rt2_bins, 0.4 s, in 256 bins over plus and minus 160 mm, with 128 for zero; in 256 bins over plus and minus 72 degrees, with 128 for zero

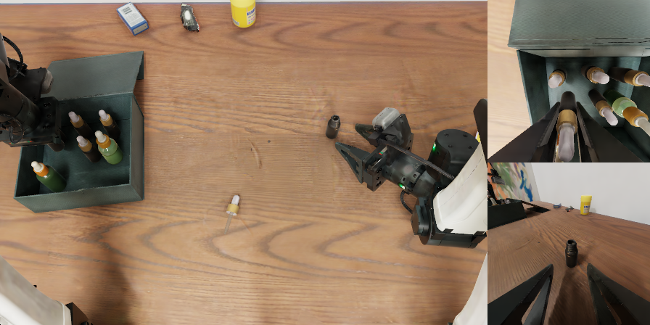R 385 -145 42, 67 69 -25, 71 -70 -2, 49. L 355 391 77, 17 3 -98, 15 -99 -1, 22. Camera 6 -4 711, 44 7 -90, 5 -100 -5

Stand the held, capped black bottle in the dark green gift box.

0 128 128 128 128 128 128 115 128 128 108 128 128 128 226
